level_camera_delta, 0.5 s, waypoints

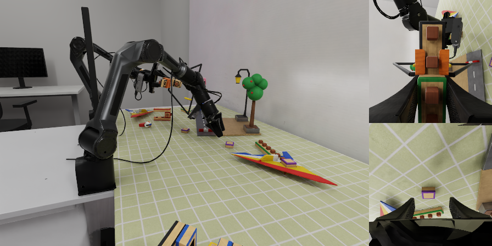R 144 262 776, 48 87 -13, 28 -1 96, 61. L -87 86 973, 85 19 -49, -21 98 3, 31. Camera 319, 0 28 96, 100 -1 0

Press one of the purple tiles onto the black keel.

R503501495498501500501 L500500500500500500469
